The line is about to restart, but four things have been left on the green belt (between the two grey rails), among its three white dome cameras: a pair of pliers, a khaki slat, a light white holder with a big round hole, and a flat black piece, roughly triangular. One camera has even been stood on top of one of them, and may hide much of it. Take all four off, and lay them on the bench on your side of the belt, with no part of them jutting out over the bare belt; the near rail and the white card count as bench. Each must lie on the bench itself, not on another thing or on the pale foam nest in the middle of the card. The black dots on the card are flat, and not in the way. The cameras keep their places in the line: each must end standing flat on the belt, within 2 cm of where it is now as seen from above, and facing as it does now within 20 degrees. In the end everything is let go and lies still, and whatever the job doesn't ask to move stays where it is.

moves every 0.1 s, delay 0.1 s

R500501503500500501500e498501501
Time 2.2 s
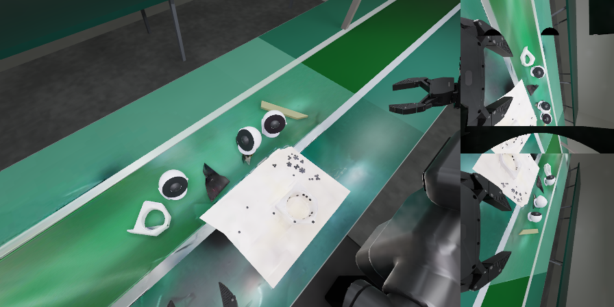C558 R647635396429557541546494588108e697652311 L480642248478558578595497530108e558645173

R499506511498502503500e493505505
R497514523496504506500e485509511
R492522533494505508500e478513517
R485532540492505509500e470516521
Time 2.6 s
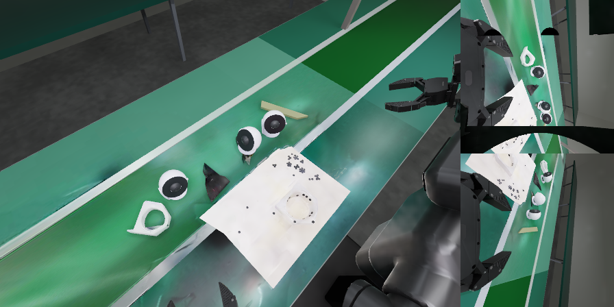C558 R647639402428555542550500586108e694654314 L480642248478558578595497530108e558645173

R474541544491504509500e463516526
R461550545489502507500e458515529
R447556543487501504500e453511533
R433558538487498500500e449507536
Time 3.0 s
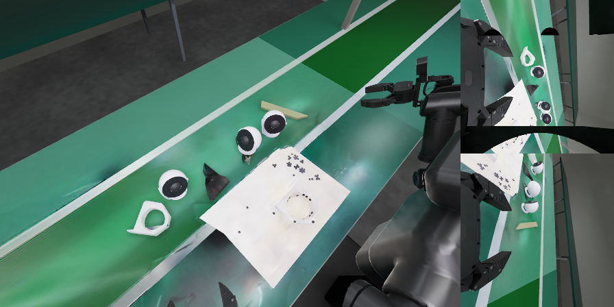C558 R637657420426554540555516582108e679660324 L480642248478558578595497530108e558645173

R422556531489495496500e447502535
R416551524491493492500e447497534
R416544518494492489500e448492533
R420535513497490486500e450488531
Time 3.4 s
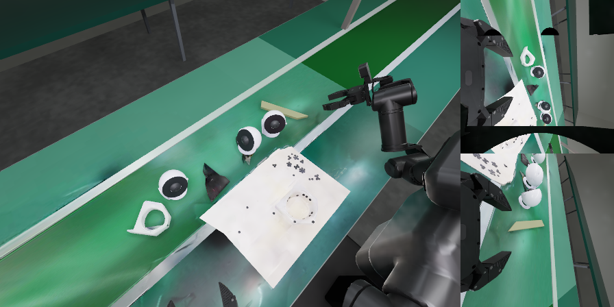C558 R605682433431568526553522582108e658660339 L480642248478558578595497530108e558645173

R429526509499490484500e454484528
R440517508502490483500e458482525
R451509508505491484500e465482520
R463504507505493486500e472484515
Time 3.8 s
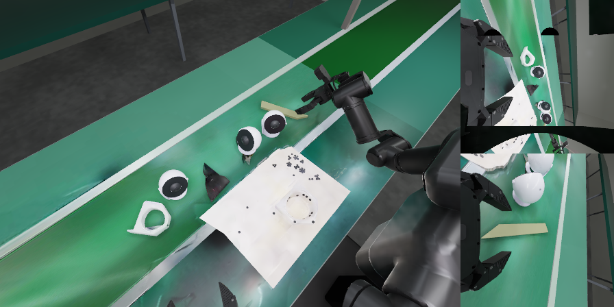C558 R582691437447582520547509588108e642654348 L480642248478558578595497530108e558645173

R475500506504495489500e479487511
R485498504503497493500e487492507
R493498502502499497500e495497503
R498500501
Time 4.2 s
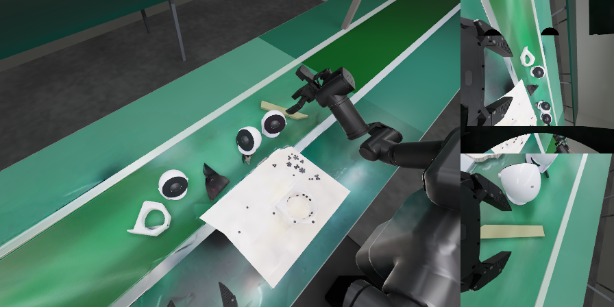C558 R576691439455587521543500590108e635650352 L480642248478558578595497530108e558645173

hold
hold
hold
R501506500500500500471
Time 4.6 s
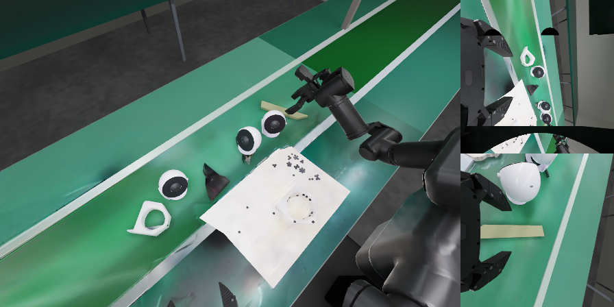C558 R576692439455587522543500590108e635650351 L480642248478558578595497530108e558645173

R502511499500500500471
R503512498499500500475
R502513498499500500479
R501513499500500500490e509502500
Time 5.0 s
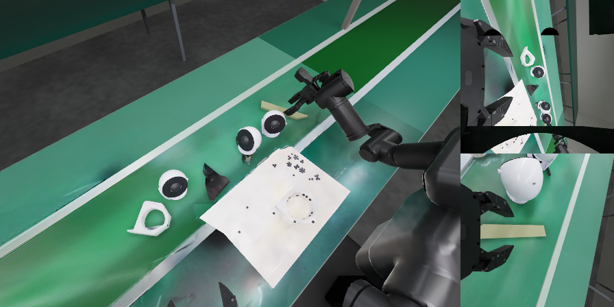C558 R576695439455587522543500590080e636651351 L480642248478558578595497530108e558645173

R501515498499500500494e510502501
R504512500
R502511500
R501507499500500500460
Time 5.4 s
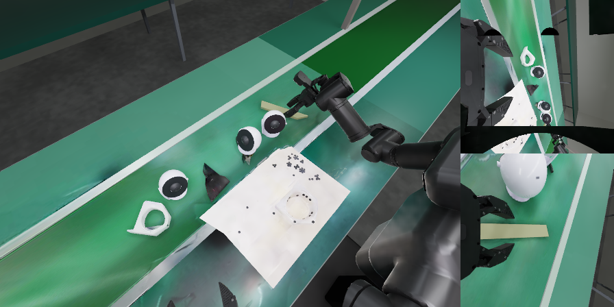C558 R576700439455587522543500590073e638652351 L480642248478558578595497530108e558645173

R501504498500500500460
R500501499500500500460
R500502499500499500460
R500502499500500500460
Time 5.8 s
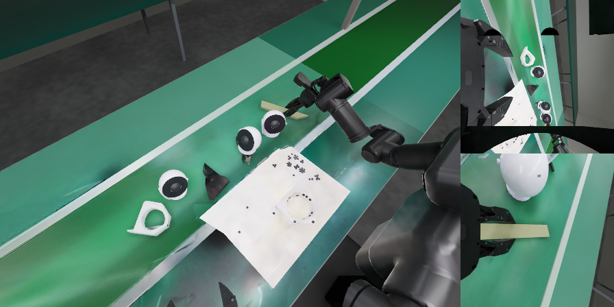C558 R576700439455586522543500590043e638652350 L480642248478558578595497530108e558645173

R501502499499500500460
R501502499499500500460
R501496499
R501490499
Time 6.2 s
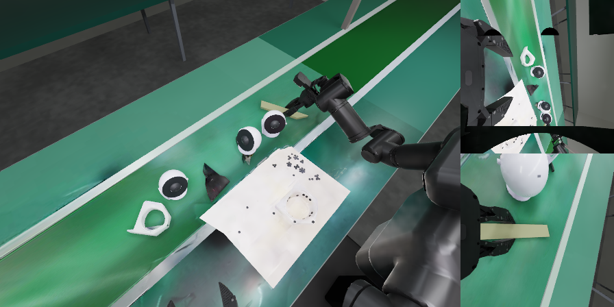C558 R576700439455587521543500590043e638652350 L480642248478558578595497530108e558645173

R500490500
R498486503e507496508
R498482503e508494510
R499478505
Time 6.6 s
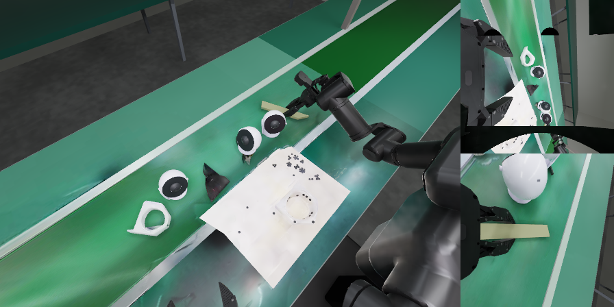C558 R577698438455587520543502590043e639651352 L480642248478558578595497530108e558645173

R497481503
R498487503
R498492503
R498494503
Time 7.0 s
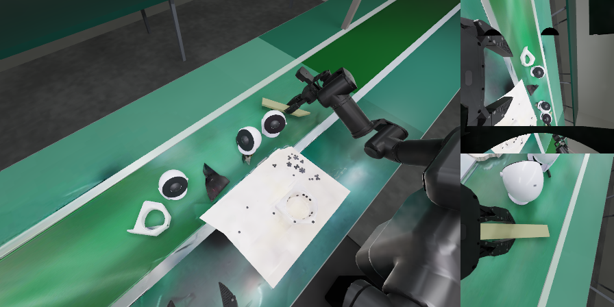C558 R577694438455587520543501590043e641650354 L480642248478558578595497530108e558645173

R498495503
R499495502
R499495502
R499496502
R499498501
hold
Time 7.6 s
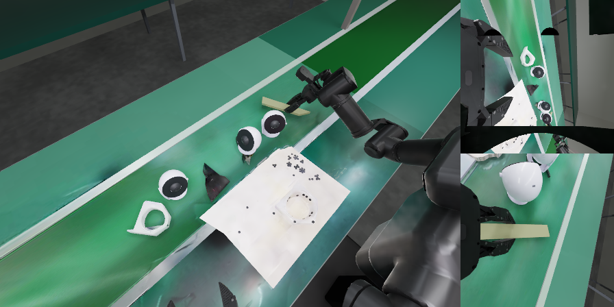C558 R577692439455587521543501590043e641650354 L480642248478558578595497530108e558645173

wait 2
R503499502500501500490e501501499
R512498505500503502490e503503497
R526496510500506504490e507506494
R543498513500510504490e511509491
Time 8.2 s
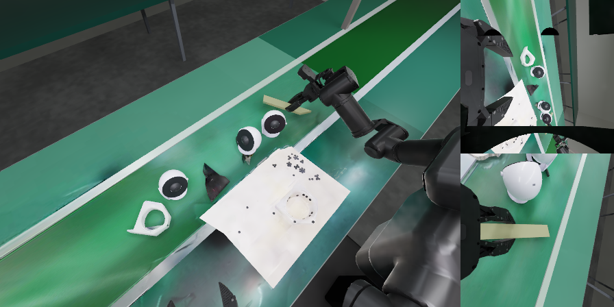C558 R581691441453585523546501589043e642651353 L480642248478558578595497530108e558645173

R558499515499513504490e513511488
R573501515499516505490e515512486
R589503512499519504490e518513483
R602506506499521502490e521514481
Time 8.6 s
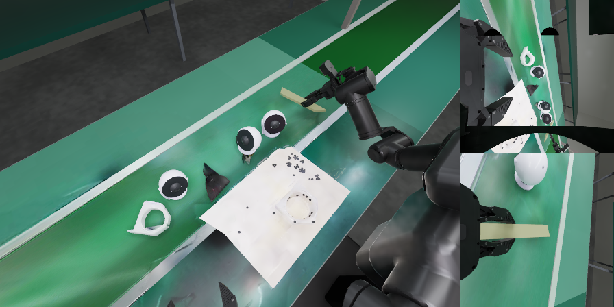C558 R609690447455583533563504577043e648655348 L480642248478558578595497530108e558645173

R611507498499521501490e522513480
R616508488498522499490e522512478
R617509479498522498490e522511478
R609507472498521497490e520509478
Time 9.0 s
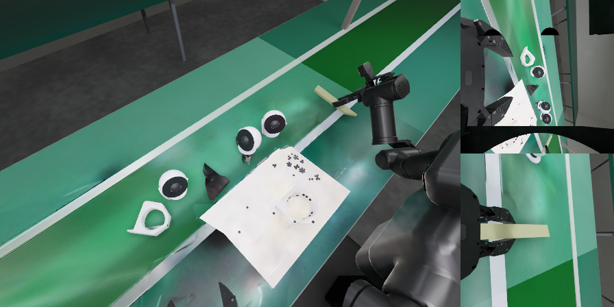C558 R648691445465584542581504558043e655659341 L480642248478558578595497530108e558645173

R599506467498519496490e518508479
R581503467498515496490e515506482
R562502471498512497490e512504486
R538501482499508498490e508502491
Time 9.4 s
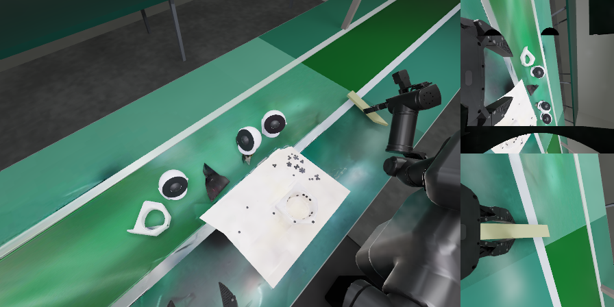C558 R687692432482586547593501536043e661662334 L480642248478558578595497530108e558645173

R515502492499503499490e503501496
R503502497
R501502498
R501502498
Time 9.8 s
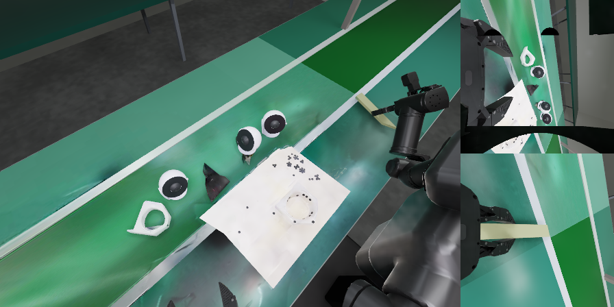C558 R691692430484587547594500533043e663662333 L480642248478558578595497530108e558645173

R501502499
R500502499
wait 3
R500503500
R500506500
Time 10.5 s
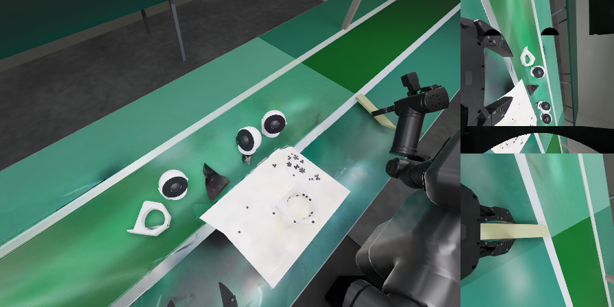C558 R691693430484587547594500533043e663662332 L480642248478558578595497530108e558645173

R500510499e511501492
R500512500e514501490
R502511499
R501506500
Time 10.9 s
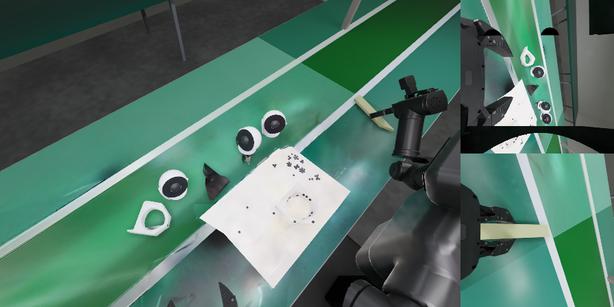C558 R691697430483587547594500533043e666662330 L480642248478558578595497530108e558645173

R500505499
R500506500e513499493
R500505500500500500529e514499494
R501503498499500499529
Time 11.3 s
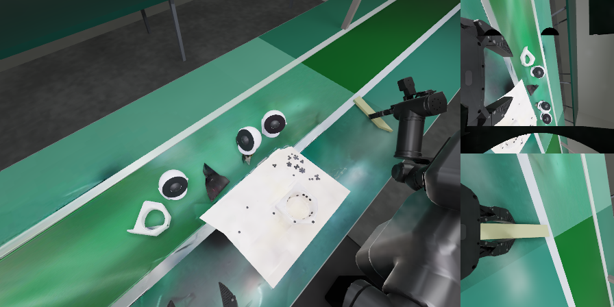C558 R691698430483586548594500533044e668663329 L480642248478558578595497530108e558645173

R501503498499500500527
R500501499500500500513
hold
hold
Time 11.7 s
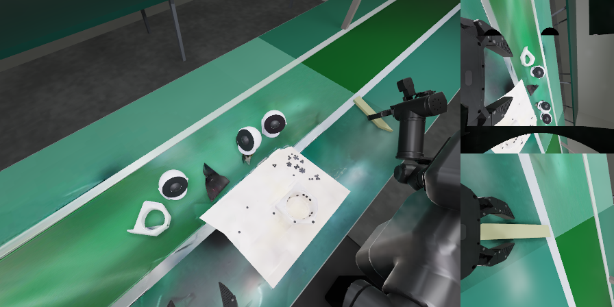C558 R691699430483587547594500533071e669662328 L480642248478558578595497530108e558645173

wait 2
R500494500
R500488500
R500488501
R500492501500500500510e515496500
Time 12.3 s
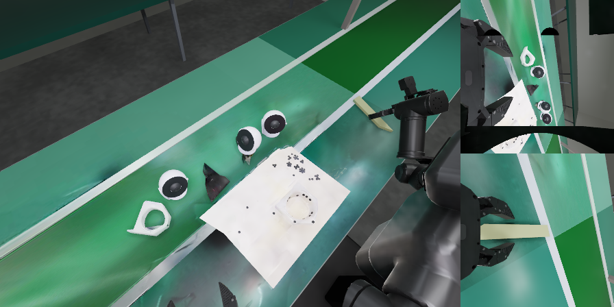C558 R691696429483587547594500533071e671662328 L480642248478558578595497530108e558645173

R499494500500500500510e517495499
R501489500500499499535
R500486500500499500530
R500487501500500500523
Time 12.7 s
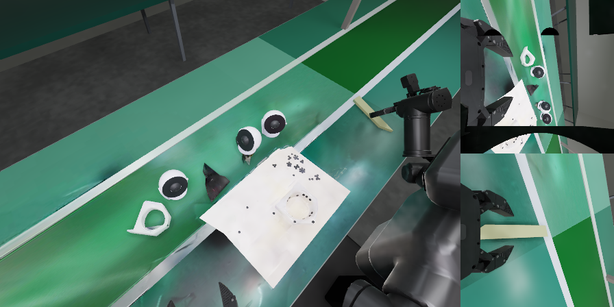C558 R691693429483587547594501533091e675660329 L480642248478558578595497530108e558645173

R500494501500500499510
hold
hold
hold
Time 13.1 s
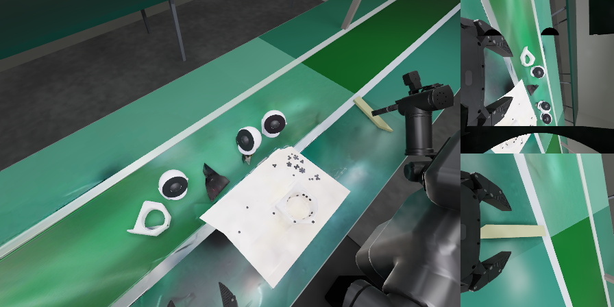C558 R691691430483587547594500533108e677659329 L480642248478558578595497530108e558645173

hold
L498500501e499501501
L493501503502500500500e495504504
L486503507505500500500e491508509
L479505512506501499500e485512514
L473508516507501498500e479514518
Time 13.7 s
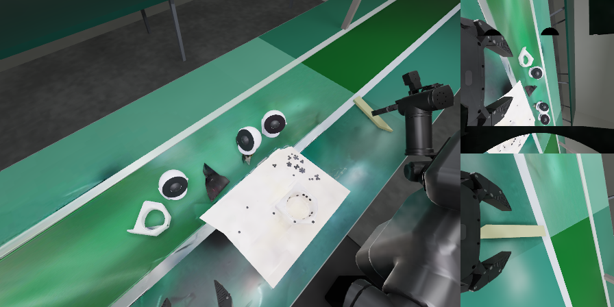C558 R691691430484587547594500533108e677659329 L475643250478554581595495530108e554648177

L469510523508502498500e475516523
L466514529508503498500e472516527
L464517537508504498500e468515531
L464521543506505498500e465512534
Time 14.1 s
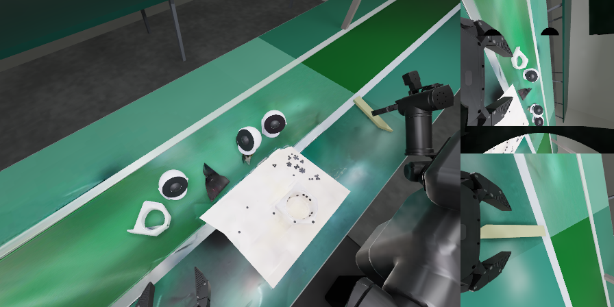C558 R691691430484587547594500533108e677659329 L463648259481547586596491526108e545653185

L465524550504506498500e463509537
L467525557501507499500e460505540
L470526561498508500500e459500541
L474526562496510501500e459494541
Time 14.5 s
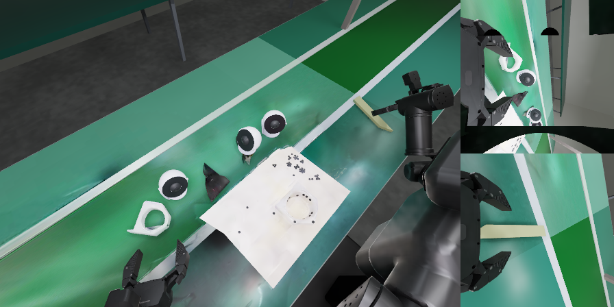C558 R691691430484587547594500533108e677659329 L449658279488545589598489519108e531656199

L477527560493510502500e460489541
L479527555490510503500e462484540
L480525549487510505500e463480537
L480524539485510507500e466476534
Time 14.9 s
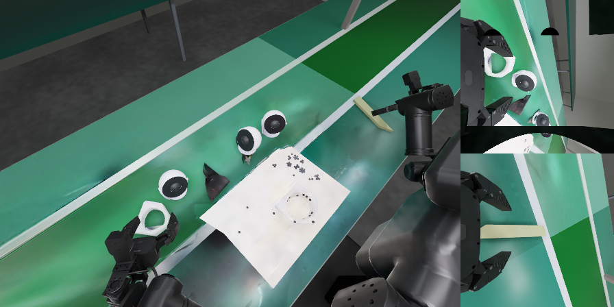C558 R691691430484587547594500533108e677659329 L439670301498555583600495506108e516652215

L479522529484509508500e469473531
L477520518483507508500e473472527
L475516507483506508500e476471524
L474512497483505508500e479471520
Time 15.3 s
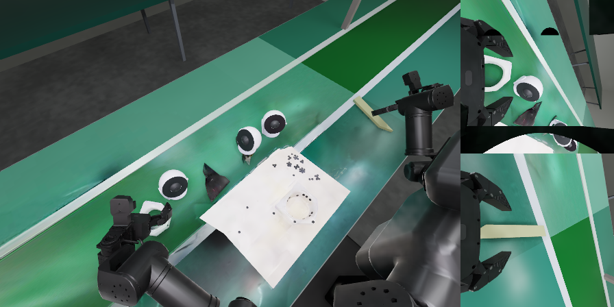C558 R691691430484587547594500533108e677659329 L431679311499573569600506495108e504642227

L474509490484504507500e482472517
L475506485485503507500e485475514
L477503482487502506500e488478510
L481501483489501505500e491482507
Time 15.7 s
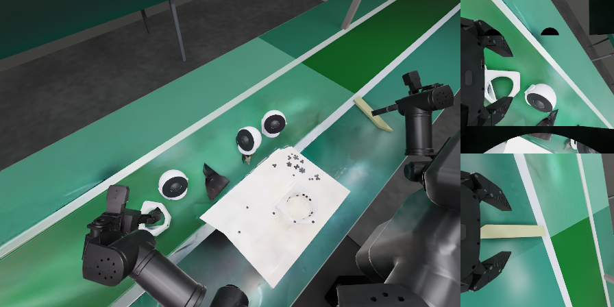C558 R691691430484587547594500533108e677659329 L420683307494586551598515487108e498632233

L485500486492500503500e494486505
L492500492495500502500e496492503
L496499495e499497501
L499500498
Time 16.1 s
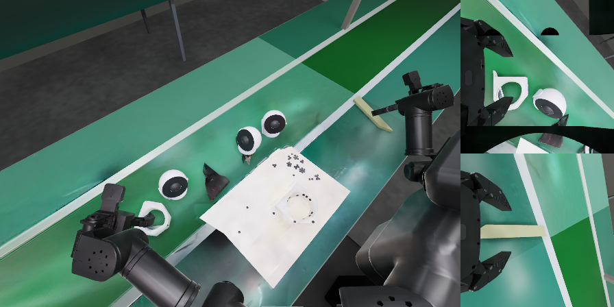C558 R691691430484587547594500533108e677659329 L416683302491590543597517485108e495627235

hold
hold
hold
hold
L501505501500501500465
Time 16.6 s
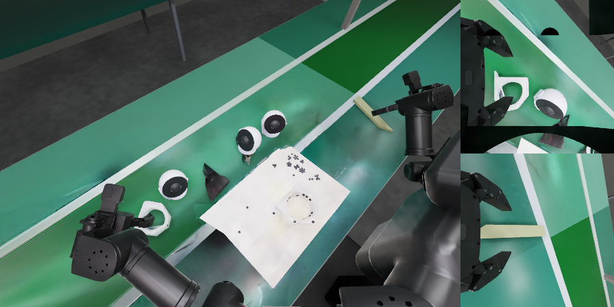C558 R691691430484587547594500533108e677659329 L415683302490590542597518485108e495627235

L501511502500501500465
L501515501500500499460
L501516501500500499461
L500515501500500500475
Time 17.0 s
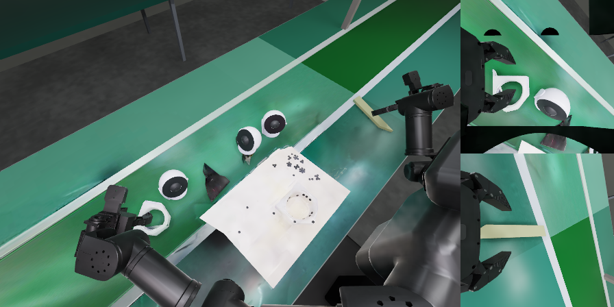C558 R691691430484587547594500533108e677659329 L416687303491590542597517484069e496627236

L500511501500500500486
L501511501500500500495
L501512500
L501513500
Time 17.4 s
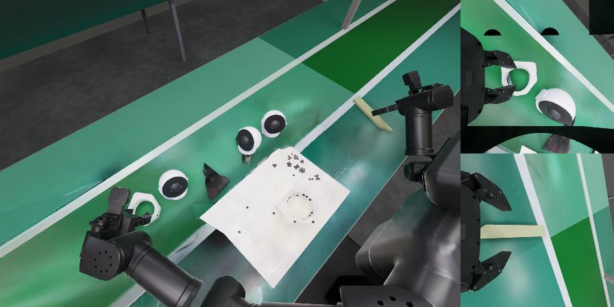C558 R691691430484587547594500533108e677659329 L415691303490590543597518484051e496628237

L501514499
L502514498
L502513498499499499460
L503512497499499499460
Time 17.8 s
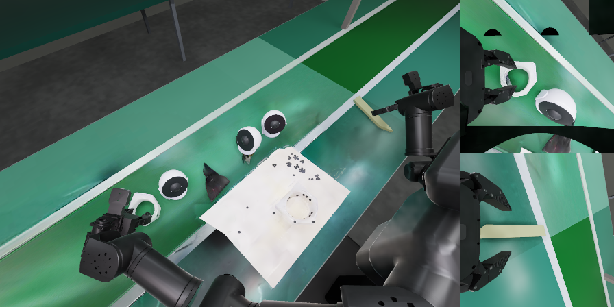C558 R691691430484587547594500533108e677659329 L415692303491589544597518484048e496628238

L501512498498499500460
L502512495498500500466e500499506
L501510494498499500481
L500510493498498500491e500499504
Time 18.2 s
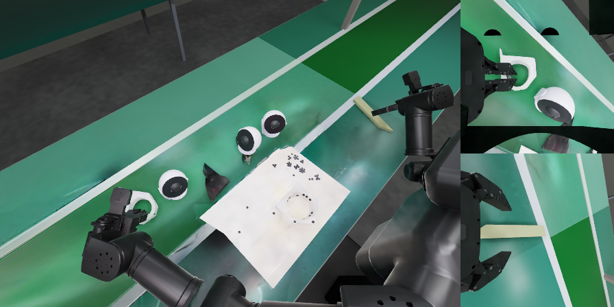C558 R691691430484587547594500533108e677659329 L416692304491589545597518483004e496628238

L500510493e499497504
L501509493e499496504
L501509493e499496504
L501503493e499500496
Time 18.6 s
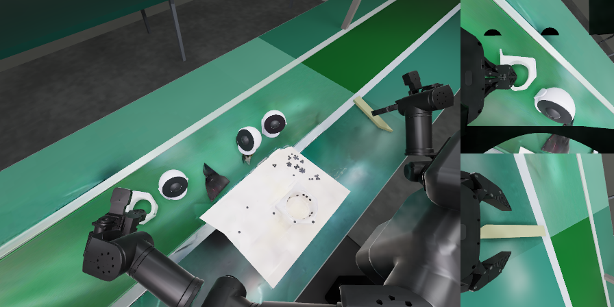C558 R691691430484587547594500533108e677659329 L416692304491589544597518484000e496629237

L501497493e499499495
L500498494
L500494496
L500488499
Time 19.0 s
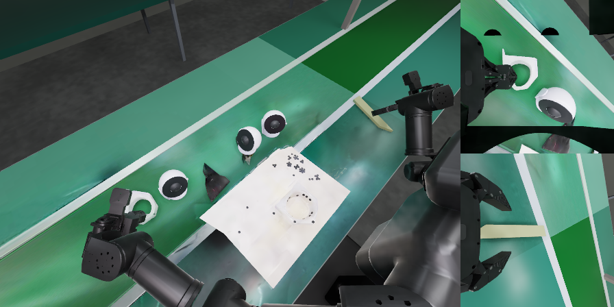C558 R691691430484587547594500533108e677659329 L417691303491590543597517484000e496629236

L498484499
L498487499
L498491499
L499497499
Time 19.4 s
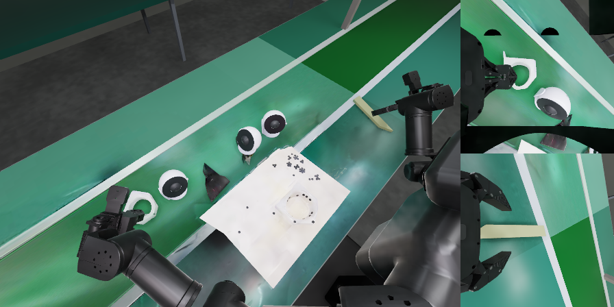C558 R691691430484587547594500533108e677659329 L417687303491590543597517484000e496628235

hold
hold
hold
hold
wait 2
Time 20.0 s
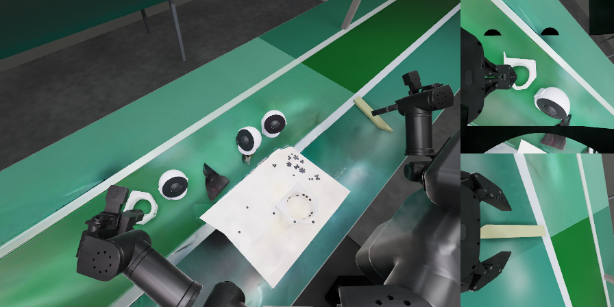C558 R691691430484587547594500533108e677659329 L416686302491590542597517484000e496628235

hold
L504499503500500499514
L508499506500500498510
L511498509500500497527
L513499510500500497520
L512498509500500497515
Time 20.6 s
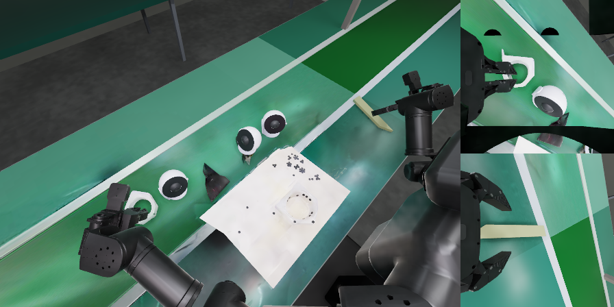C558 R691691430484587547594500533108e677659329 L420686305494590542598514485023e496629235

L513499509499500497525
L513499510499500497521
L513500511500501497515
L508507506500501498508
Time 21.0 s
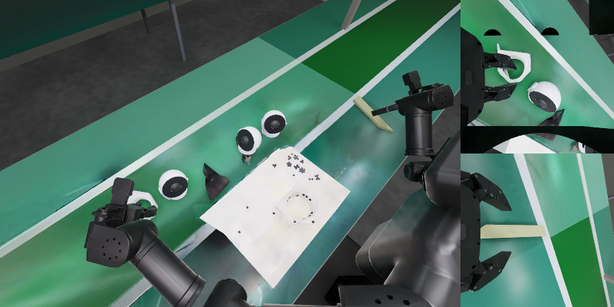C558 R691691430484587547594500533108e677659329 L424685308497591542598510485046e497630236

L505513503
L504517502
L504513503
L503512502
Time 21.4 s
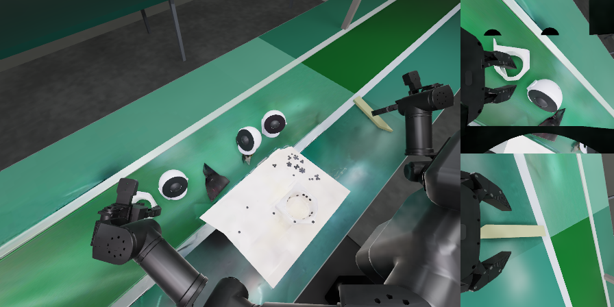C558 R691691430484587547594500533108e677659329 L425690308498591541598509485049e498631237

L502513502
L502514501
L502512501
L502510501
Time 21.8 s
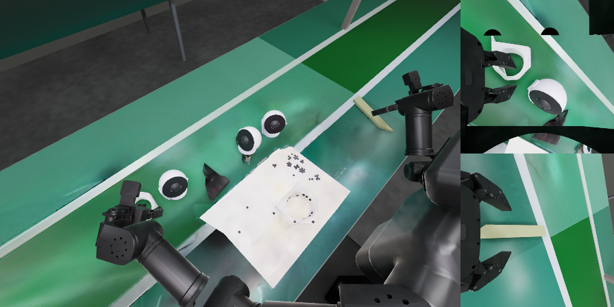C558 R691691430484587547594500533108e677659329 L426694309498591541598509485049e498632238

L502506501500500499460
L501502501500500500460
L501500502500500500460
L501500502500500500478
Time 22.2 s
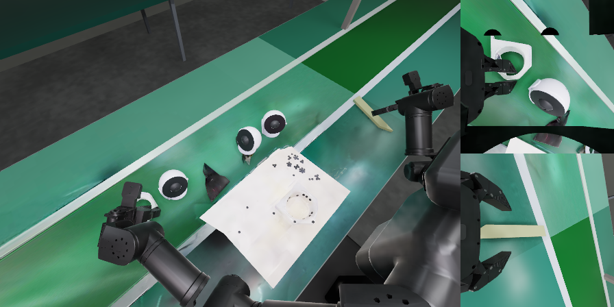C558 R691691430484587547594500533108e677659329 L426696309498591541599509485014e498632238

L501501501500500500487
L501500501500500500487
L501500501500500500488
L501494501
